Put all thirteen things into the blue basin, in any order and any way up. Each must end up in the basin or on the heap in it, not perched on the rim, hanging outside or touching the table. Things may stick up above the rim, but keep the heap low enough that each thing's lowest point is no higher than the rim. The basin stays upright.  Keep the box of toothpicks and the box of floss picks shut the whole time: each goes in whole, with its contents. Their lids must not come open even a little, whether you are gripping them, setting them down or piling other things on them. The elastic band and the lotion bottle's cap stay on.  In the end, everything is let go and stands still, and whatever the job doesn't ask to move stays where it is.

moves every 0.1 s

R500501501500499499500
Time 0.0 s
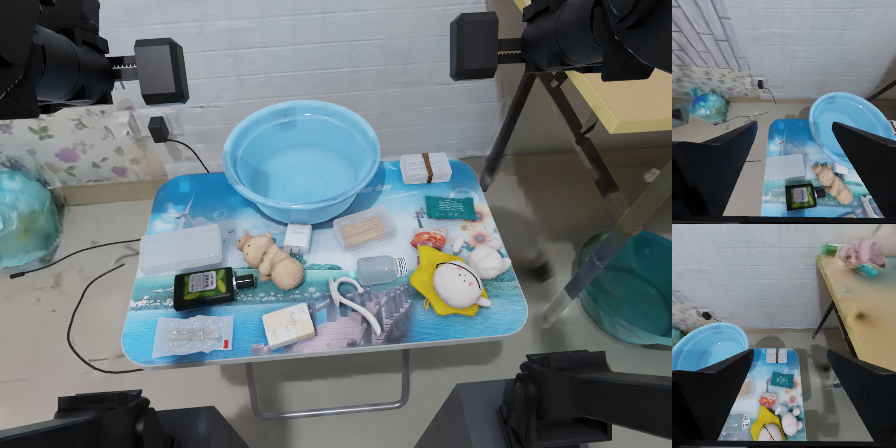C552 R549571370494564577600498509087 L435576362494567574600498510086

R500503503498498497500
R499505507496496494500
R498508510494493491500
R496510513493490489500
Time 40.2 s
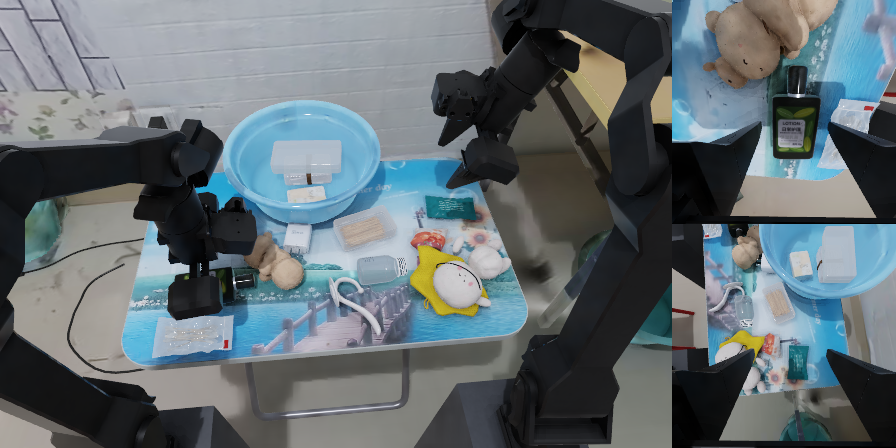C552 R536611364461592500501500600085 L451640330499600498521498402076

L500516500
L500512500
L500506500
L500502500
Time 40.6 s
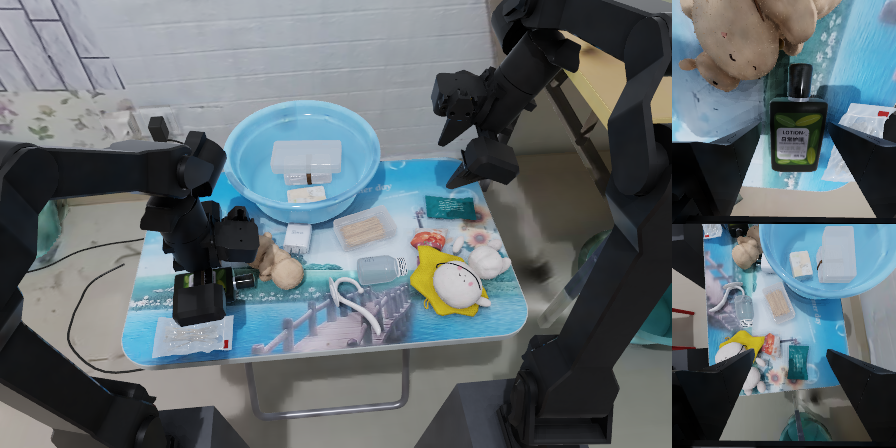C552 R536611364461592500501500600085 L451644330499600498521498402076

L500500500500499500469
L500499499500499500469
L500499500500500500483
L501500500500500500494
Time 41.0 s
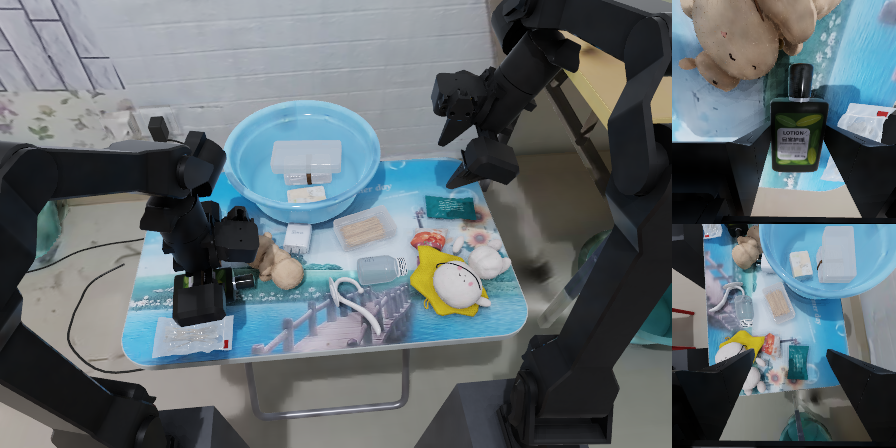C552 R536611364461592500501500600085 L451644330499600498521498402051

L500479500500500500494
L500457499500500500494
L506448508501503499504
L513453515501506498500
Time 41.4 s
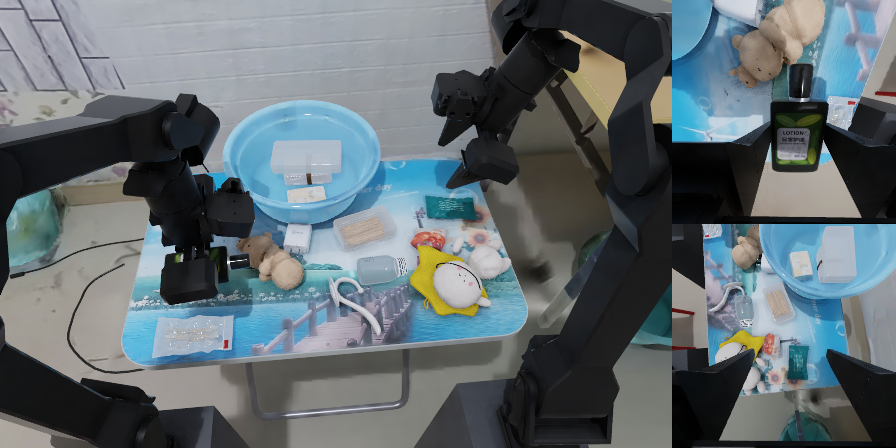C552 R536611364461592500501500600085 L453629332500600498519498402051

L522459526502507498500
L526464531501506498500
L518480521501503499500
L506494507
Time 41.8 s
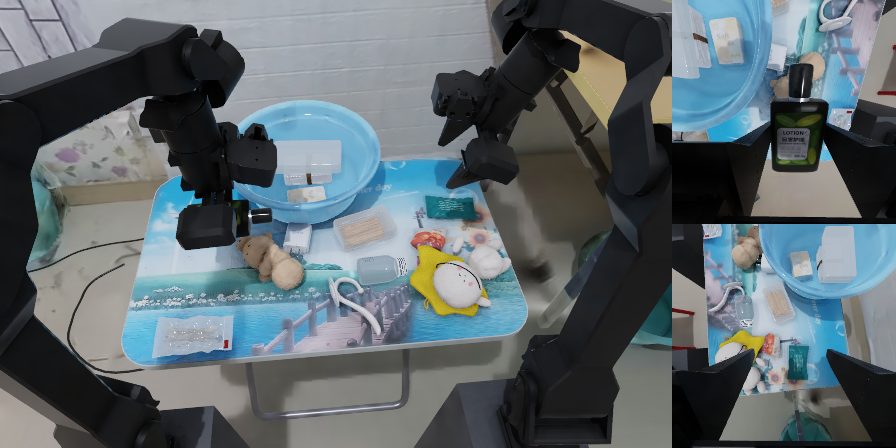C552 R536611364461592500501500600085 L461617342503600500512499401051

hold
hold
hold
L502499504
L506496511501501499500
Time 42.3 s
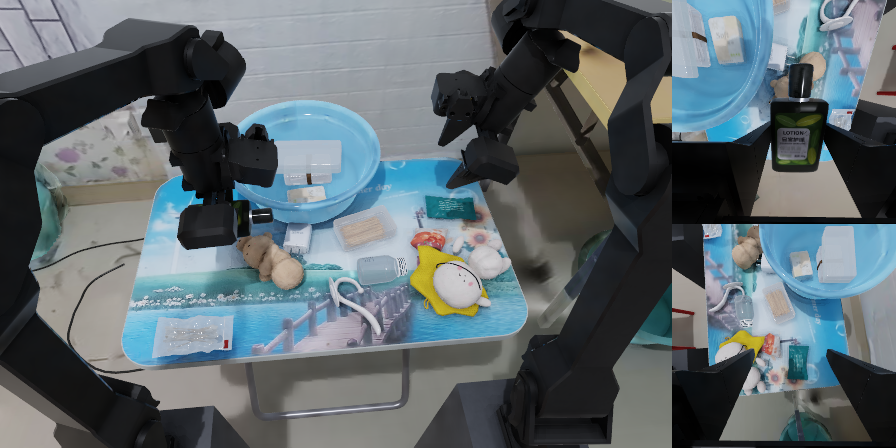C552 R536611364461592500501500600085 L461617343503600500512499401051

L511492520501502499500
L517490527501503499500
L522490532501504499500
L526490536501504499500
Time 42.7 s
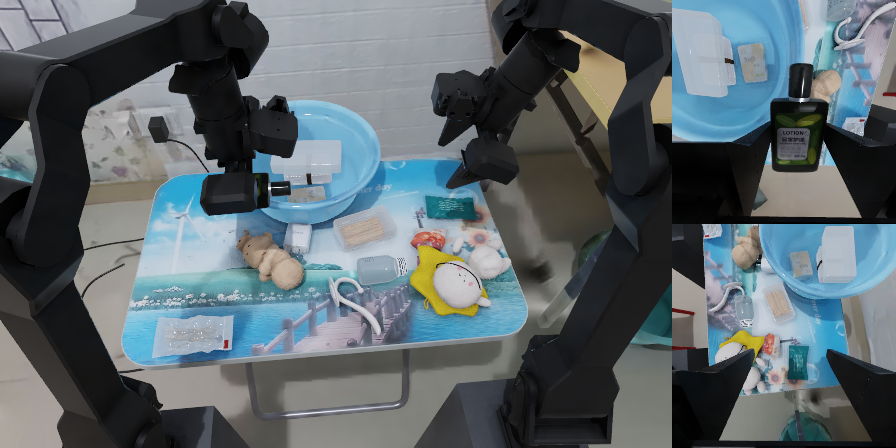C552 R536611364461592500501500600085 L468614354504600501508501400051

L528492537501504498500
L529494535501504498500
L529497532501504498500
L527500527501504499500
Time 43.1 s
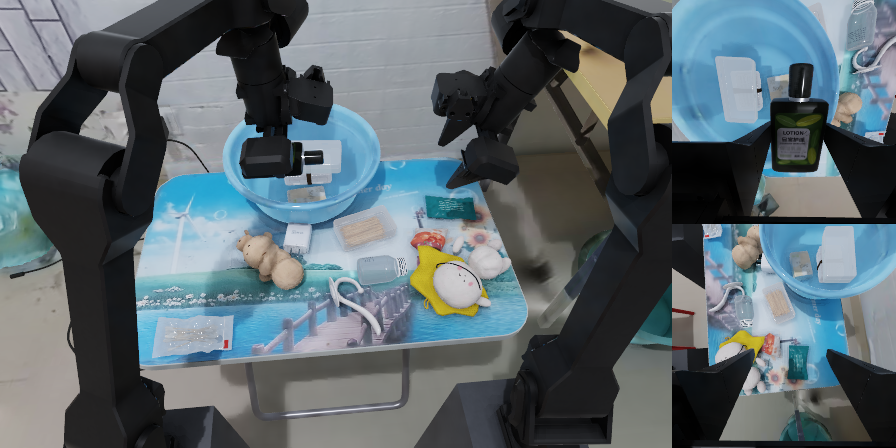C552 R536611364461592500501500600085 L479613368506600502502502400051

L524502521501504499500
L517502514
L511501508
L505500504
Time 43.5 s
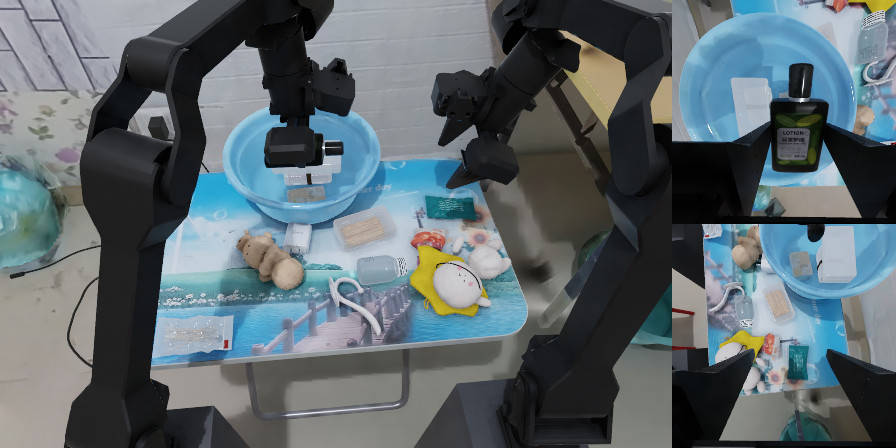C552 R536611364461592500501500600085 L485614373507600502499502400051

hold
hold
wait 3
L500515501497501501500
L500547502489500504500
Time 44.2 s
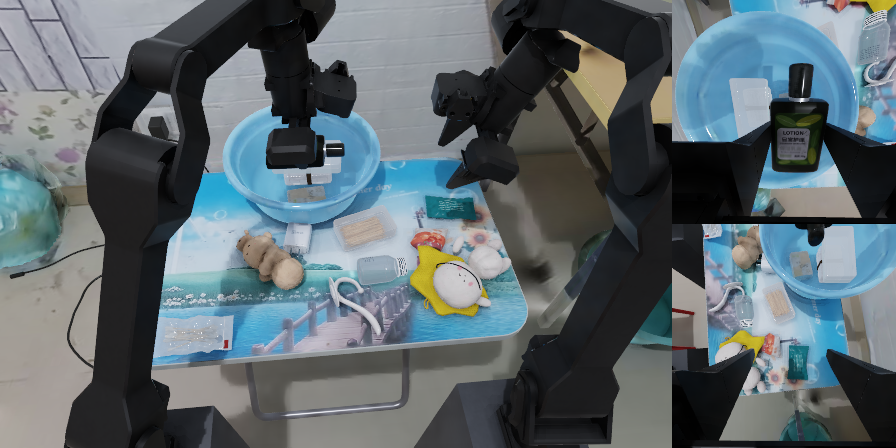C552 R536611364461592500501500600085 L485615373506600501499502400051

L500571500484500507500
L500563498485500506500
L499530498493500503500
L499505501
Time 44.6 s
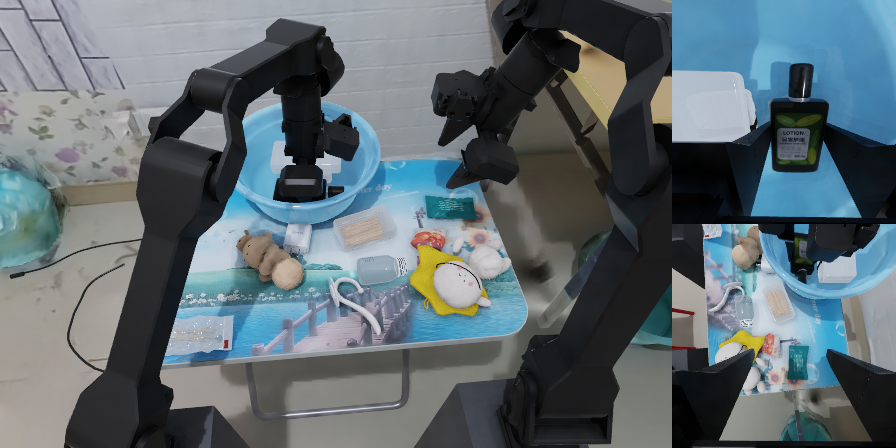C552 R536611364461592500501500600085 L485638373499599484499484401051

L500498500
hold
hold
hold
L500499500500500500515
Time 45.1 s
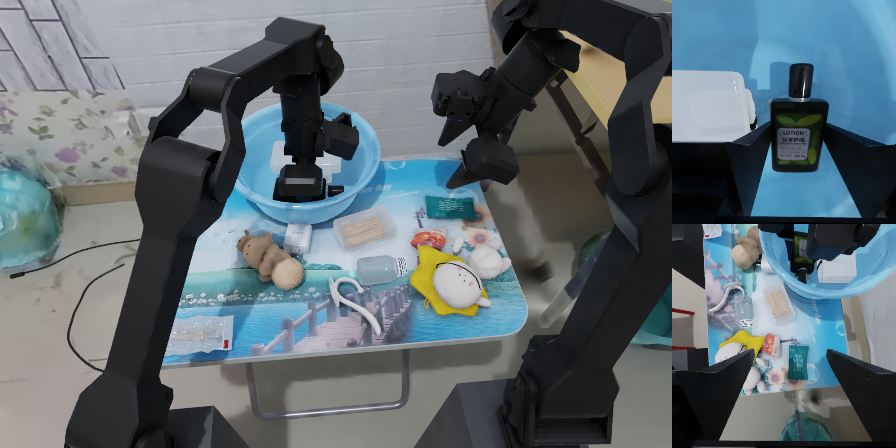C552 R536611364461592500501500600085 L485637373500599484499484401053

L500499500500500500515
L500498501500500500510
hold
L500483500504500498500
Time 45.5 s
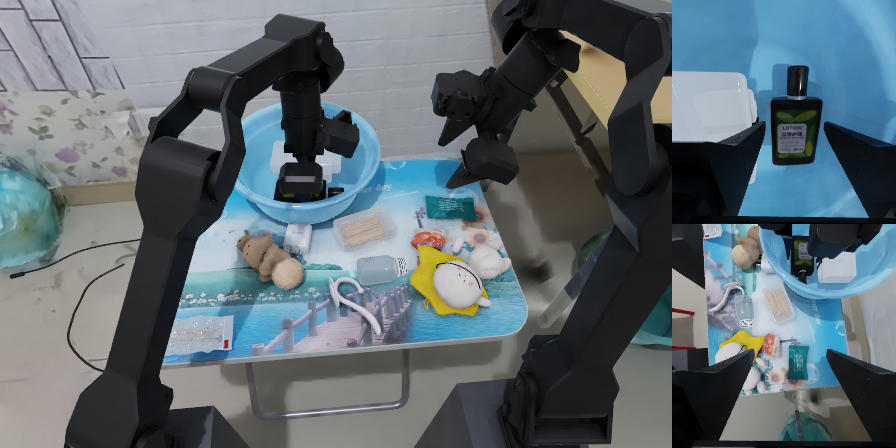C552 R536611364461592500501500600085 L485636373500599484499484401067

L500468499508500497500
L499459500509500496500
L499458500509500496500
L495469494506497498506
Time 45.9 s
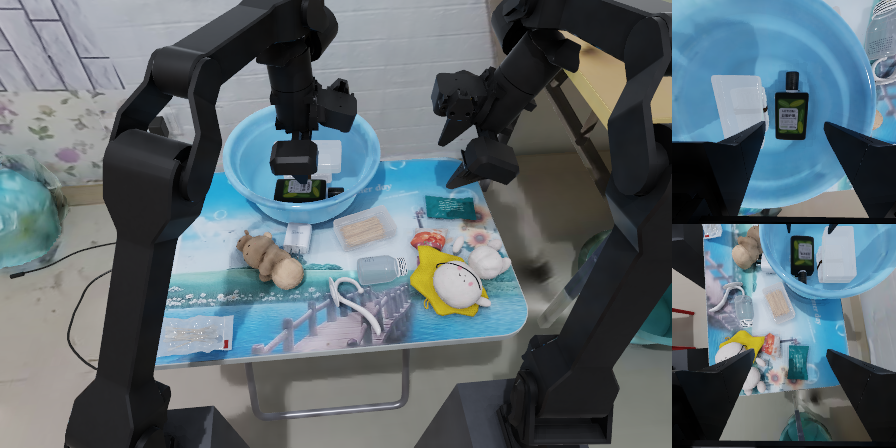C552 R536611364461592500501500600085 L485620373505600496499496400067

L491478487503495500506
L493490490500496500505
L497497497
hold
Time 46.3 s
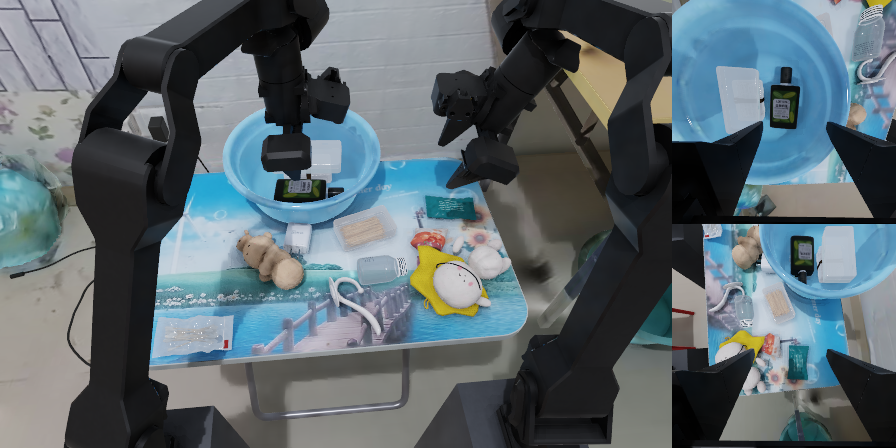C552 R536611364461592500501500600085 L483616370505600498504498400073

hold
hold
L497499499
L489495494500499501500
L476489487500497501500
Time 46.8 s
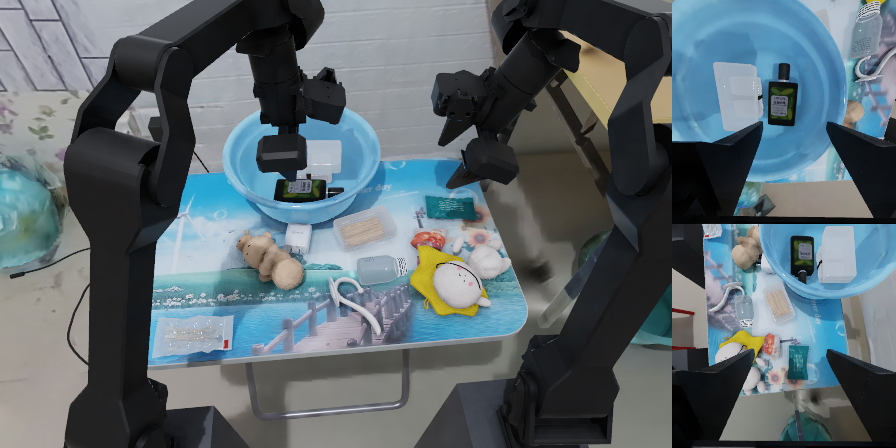C552 R536611364461592500501500600085 L481616369505600497504497400073

L465484479500496501500
L457483471500494501500
L453484462500493501500
L451487455500493502500
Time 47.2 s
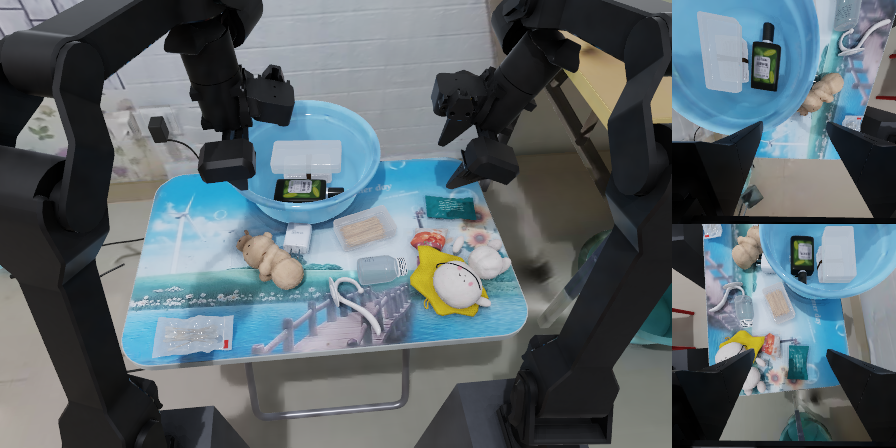C552 R536611364461592500501500600085 L463608356504600498514498401073

L451491448499492502500
L456496443499492502500
L461502441499492502500
L468507441499493502500
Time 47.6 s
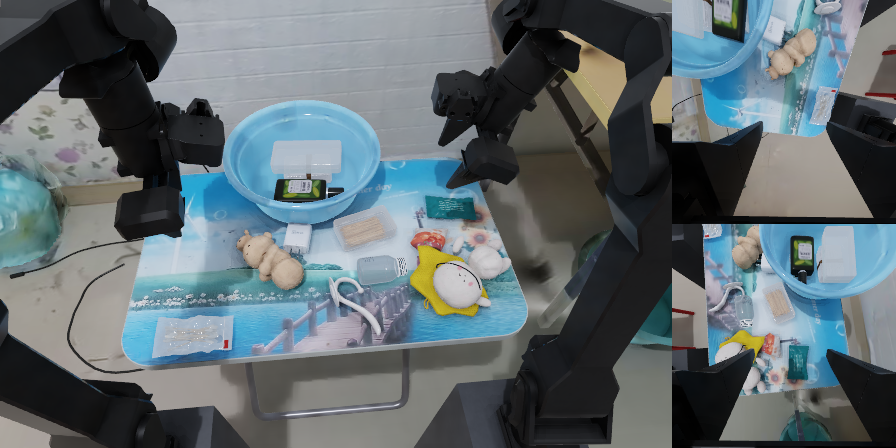C552 R536611364461592500501500600085 L447606333502600498524497403073

L474512445500493501500
L480514451500493501500
L486514460499495501500
L491512470499496501500
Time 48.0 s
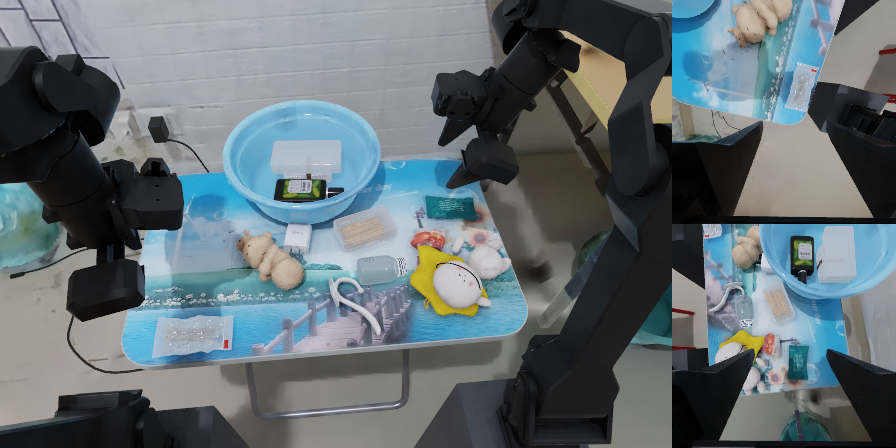C552 R536611364461592500501500600085 L440610315501600497532497405073

L495508482
L498503493
hold
hold
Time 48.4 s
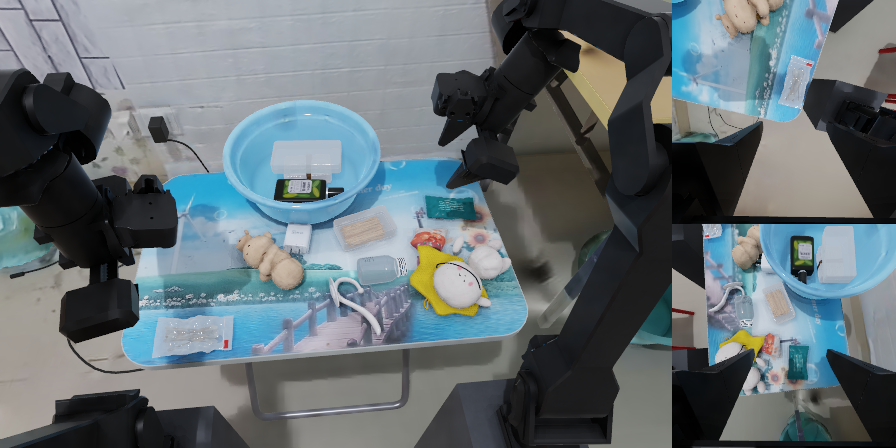C552 R536611364461592500501500600085 L439612312500600497534497406073

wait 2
R495506501
R483522502500498500500
R469539501500496500500
R461549497500494500500
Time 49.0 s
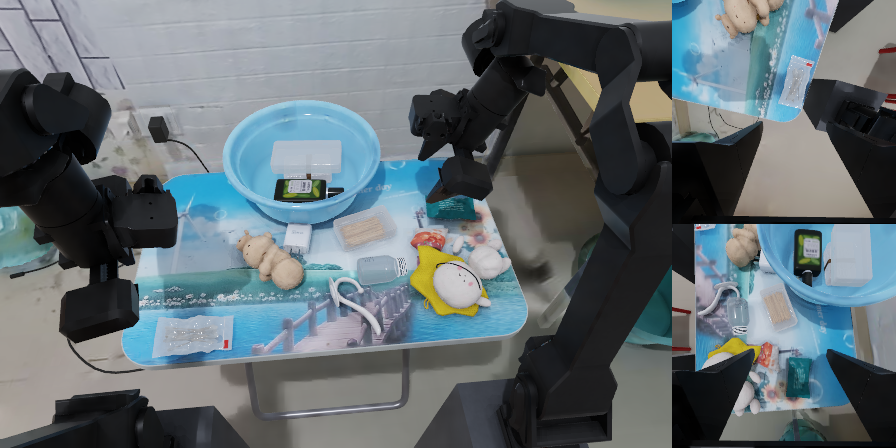C552 R530619365461592499498500600085 L439612312500600497534497406073

R464546493500495501500
R476532493500497501500
R490513497
R498502500
